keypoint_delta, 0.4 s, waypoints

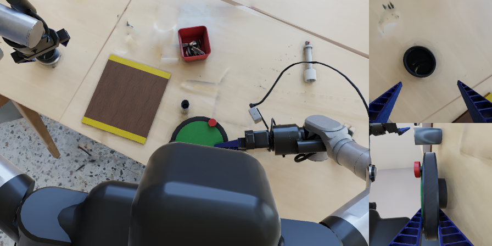R 100 930 134, -98 21 1, 21 98 -1, 24. L -425 905 429, -13 96 25, 88 -1 48, 102. Camera 983, 0 98 22, 100 0 0

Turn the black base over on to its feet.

R500501500506521500496475500 L484502505495498505496497504
